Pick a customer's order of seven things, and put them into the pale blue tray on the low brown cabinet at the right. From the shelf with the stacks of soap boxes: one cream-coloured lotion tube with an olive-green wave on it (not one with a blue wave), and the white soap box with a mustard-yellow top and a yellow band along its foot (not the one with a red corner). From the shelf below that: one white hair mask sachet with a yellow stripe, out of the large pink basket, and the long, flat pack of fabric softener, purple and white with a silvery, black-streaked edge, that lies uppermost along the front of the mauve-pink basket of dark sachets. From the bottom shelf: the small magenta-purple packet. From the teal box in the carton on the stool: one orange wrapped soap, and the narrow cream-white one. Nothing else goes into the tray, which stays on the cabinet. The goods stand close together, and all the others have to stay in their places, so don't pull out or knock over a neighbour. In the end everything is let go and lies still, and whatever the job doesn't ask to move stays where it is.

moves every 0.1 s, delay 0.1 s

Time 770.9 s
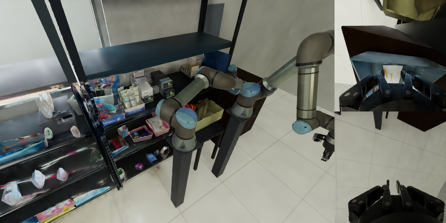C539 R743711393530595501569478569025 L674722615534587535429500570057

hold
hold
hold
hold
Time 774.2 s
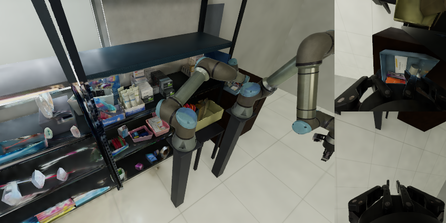C539 R743711393530595501569478569025 L676704601546585524436514575077

L508489414486515482500
L502484411486515482500
L496479414487515483500
L492479423489513485500
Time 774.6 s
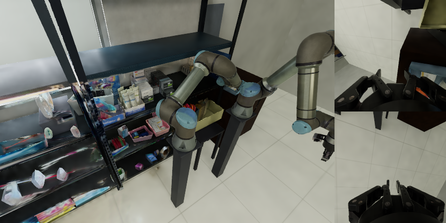C539 R743711393530595501569478569025 L679701570567575499456540580077

L491481439491510488500
L493487460494506492500
L497492482497503496500
L499497495
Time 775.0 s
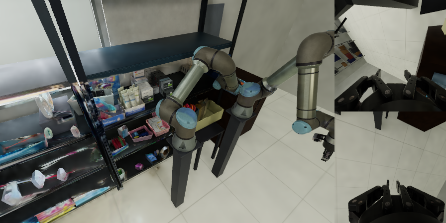C539 R743711393530595501569478569025 L676695550575564483472554579077

hold
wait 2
L488496514503497500500
L454490549510490500500
L404480594519481501500
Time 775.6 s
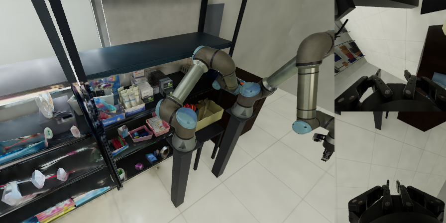C539 R743711393530595501569478569025 L673694552576564486471552580077

L421484575515485501500
L391477586518480503500
L354469595522473505500
L367472583520476504500
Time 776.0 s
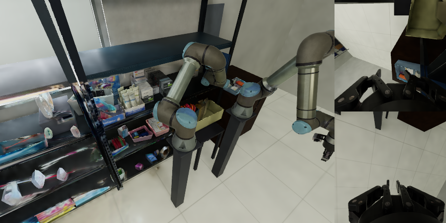C539 R743711393530595501569478569025 L639687582574565518451534580077

L361469567519476506500
L351467554518476507500
L367471546515478507500
L397476526512483506500
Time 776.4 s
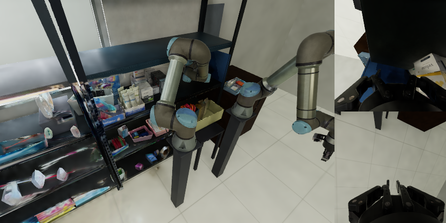C539 R743711393530595501569478569025 L583675609556561556425509565077

L433485513508489504500
L442487511506491503500
L486497502
hold
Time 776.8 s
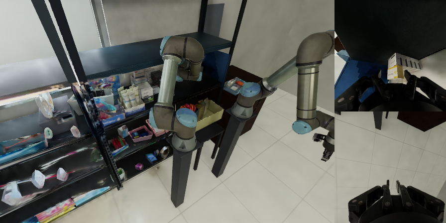C539 R743711393530595501569478569025 L560670614545557568417500555077

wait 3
L501500506
L501500512500501500500
L502501516
L501503516
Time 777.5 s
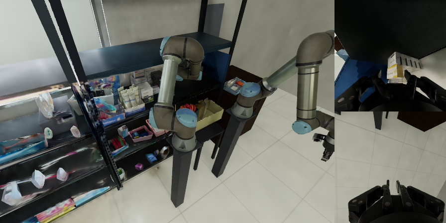C539 R743711393530595501569478569025 L560669616546557568417500556077

L501503516500501500500
L501503516
L501504516500502500500
L502504516
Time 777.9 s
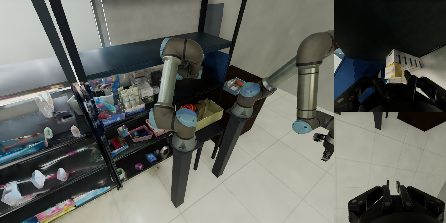C539 R743711393530595501569478569025 L561669622547557568418500557077

L502504516
L502504515500501500500
L503506515
L505507514
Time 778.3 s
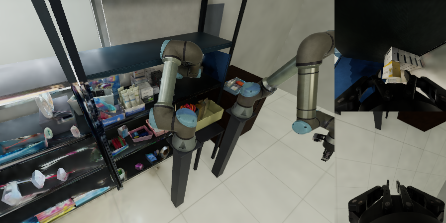C539 R743711393530595501569478569025 L561670627548557567418500558077

L507508512
L508508511
L507508510
L506507508
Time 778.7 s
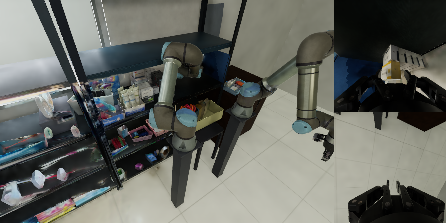C539 R743711393530595501569478569025 L564672632548557567419500558077

L505506506
L504506505
L505505502
L506503498
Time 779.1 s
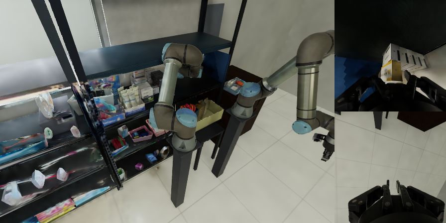C539 R743711393530595501569478569025 L565673634548557567419500558077

L507502495499500500486
L507501495499500500486
L506500496500500500472
L505501496500500500485
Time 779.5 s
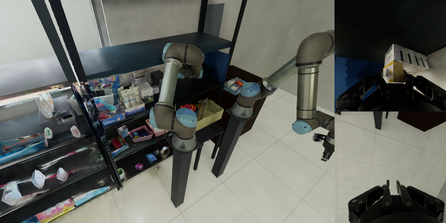C539 R743711393530595501569478569025 L568674633548557566419500558063

L503500498500500500460
L502500499500500500460
L500500500500500500460
L500500500500500500465
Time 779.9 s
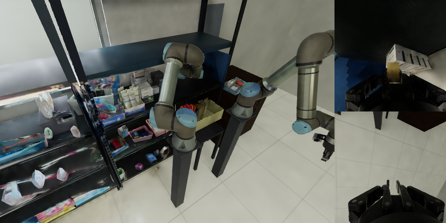C539 R743711393530595501569478569025 L569674632548557566419500558036

L500500500500500500465
L500500500500500500465
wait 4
L500495499
L500490497
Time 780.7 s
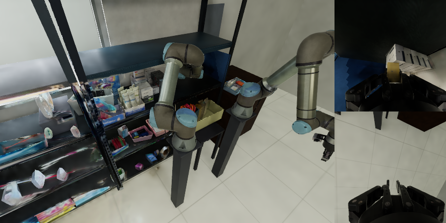C539 R743711393530595501569478569025 L569674632548557566419500558036

L501490494
L501494493
L501497493
L501497494
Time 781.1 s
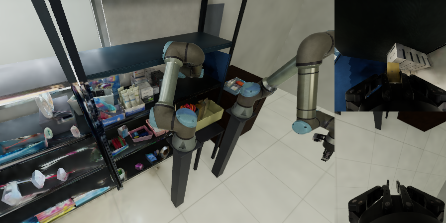C539 R743711393530595501569478569025 L569671630548557566419500558036

L501498494
L501498495
L501498495
L501498496
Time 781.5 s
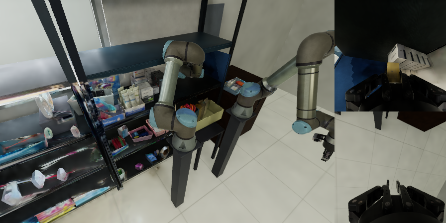C539 R743711393530595501569478569025 L569670628548557566419500558036

L501499496
L501499496
L501499497
L501499497
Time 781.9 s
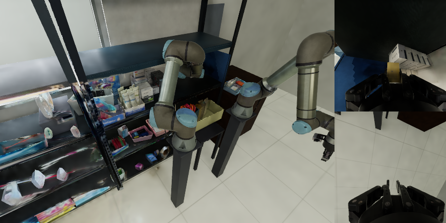C539 R743711393530595501569478569025 L569670627548557566419500558036

L501499498
L501499497
L501499497
L500499497
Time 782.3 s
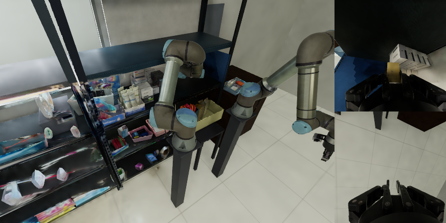C539 R743711393530595501569478569025 L570669626548557566419500558036

L500499497
L500499497
L501499497
L501499497
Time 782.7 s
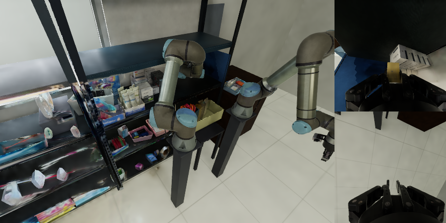C539 R743711393530595501569478569025 L569669625548557566419500558036

L501499497
L500499498
hold
hold
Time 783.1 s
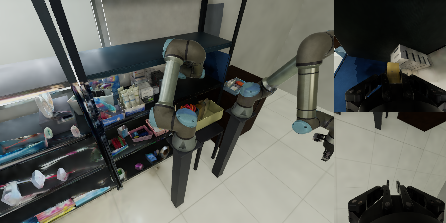C539 R743711393530595501569478569025 L570669624548557566419500558036

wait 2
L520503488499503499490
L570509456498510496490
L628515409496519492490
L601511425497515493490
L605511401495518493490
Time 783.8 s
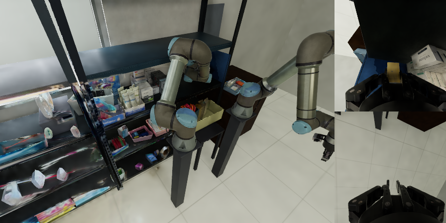C539 R743711393530595501569478569025 L597672605560556557428507569036

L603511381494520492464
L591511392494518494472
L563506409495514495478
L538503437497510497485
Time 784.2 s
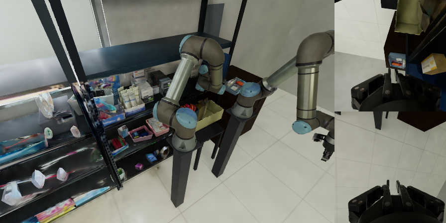C539 R743711393530595501569478569025 L630676569575553539445517582010

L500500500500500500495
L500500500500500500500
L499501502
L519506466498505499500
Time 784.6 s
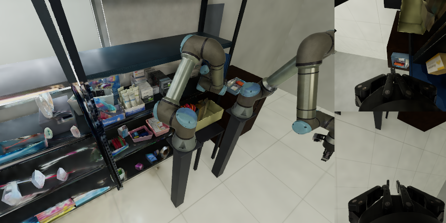C539 R743711393530595501569478569025 L634676562577553536448518584000

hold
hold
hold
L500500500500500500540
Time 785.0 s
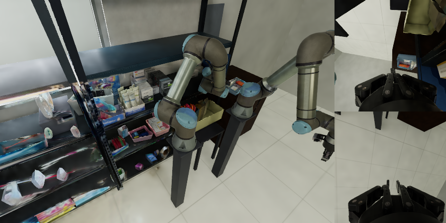C539 R743711393530595501569478569025 L637676558578553534450519585000

L500500500500500500540
L500500500500500500540
L500500500500500500540
L500500500500500500537
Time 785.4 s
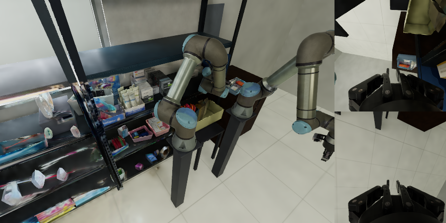C539 R743711393530595501569478569025 L637676558578553534450519585031

L500500500500500500526
L500500500500500500514
hold
hold
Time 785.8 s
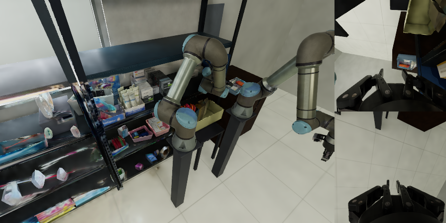C539 R743711393530595501569478569025 L637676558578553534450519585063

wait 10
L479503524502497503500
L429510574507490511500
L378515614510484518500
L405512583507488513500
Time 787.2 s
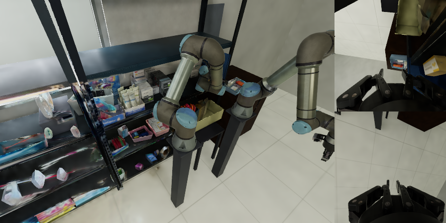C539 R743711393530595501569478569025 L622678573571557542443511582063

L430508551504492509500
L474504517501497503500
L479503514501498503500
hold
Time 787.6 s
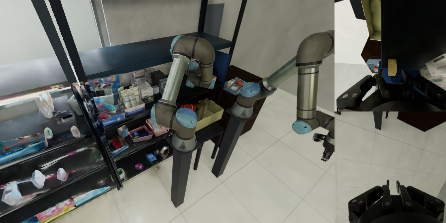C539 R743711393530595501569478569025 L598680592560561552435500576063

hold
hold
hold
L504503503
L507506506
